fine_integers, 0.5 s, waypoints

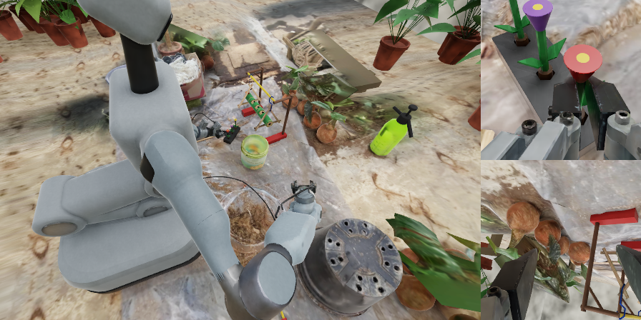R 506 -200 312, 50 62 -60, -86 46 -24, 59. L 346 427 77, 85 15 -50, 18 -98 1, 8. Camera 61 -565 1149, 21 56 -80, 94 -35 0
50638,-20017,31242,-12627,18444,3239,5894,34626,42711,7693,-26393,-2426,-15300,764

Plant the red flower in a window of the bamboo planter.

50617,-20011,31252,-12613,18470,3224,6004,35537,43142,12807,-26443,-2276,-15280,0
